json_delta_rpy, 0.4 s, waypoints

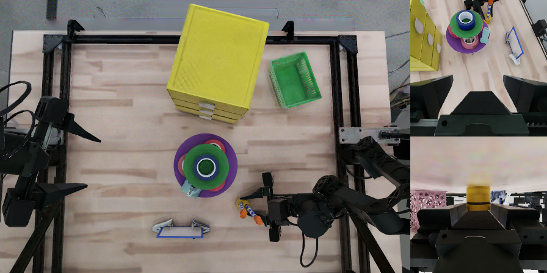R -148 -124 32, -9 94 -34, -100 -9 0, 35. L -13 205 300, -16 -59 -79, -97 26 1, 78. Camera 1 3 699, 8 -2 -100, 0 -100 2

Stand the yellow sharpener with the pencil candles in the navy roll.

{"right": {"position": {"x": -0.1, "y": -0.3, "z": 15.0}, "rotation": {"roll": -0.2, "pitch": 0.2, "yaw": 0.1}, "grip": 0.27}, "left": {"position": {"x": 0.0, "y": 0.0, "z": -0.1}, "rotation": {"roll": 0.0, "pitch": 0.1, "yaw": -0.5}, "grip": 1.00}}
